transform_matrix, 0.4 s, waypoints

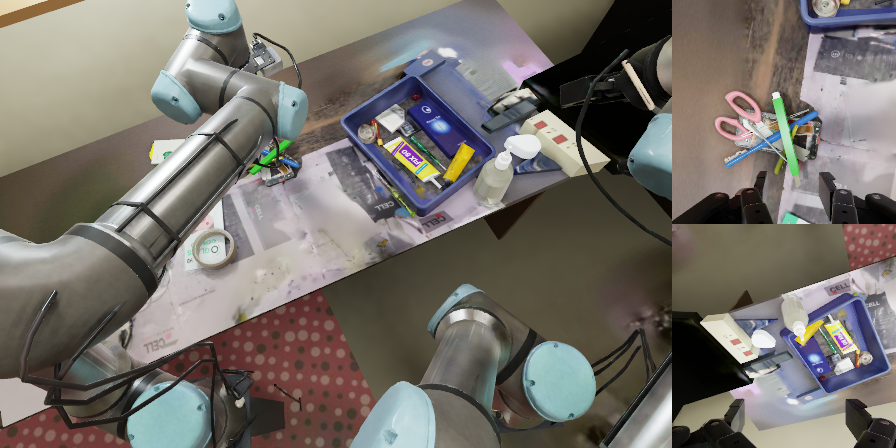R 375 -373 433, 48 -2 -88, 1 100 -2, 87. L 563 170 186, 5 0 -100, -88 -47 -5, 49. Camera -12 35 957, 39 -2 -92, -10 -100 -2
right matrix: -0.876 0.008 0.482 0.375 -0.003 1.000 -0.020 -0.373 -0.482 -0.019 -0.876 0.433; gripper: 0.087
left matrix: 0.467 -0.883 0.052 0.563 -0.884 -0.468 -0.002 0.170 0.026 -0.045 -0.999 0.186; gripper: 0.049

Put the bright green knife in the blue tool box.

left matrix: 0.672 -0.740 0.000 0.583 -0.740 -0.672 -0.004 0.154 0.003 0.002 -1.000 0.127; gripper: 0.050
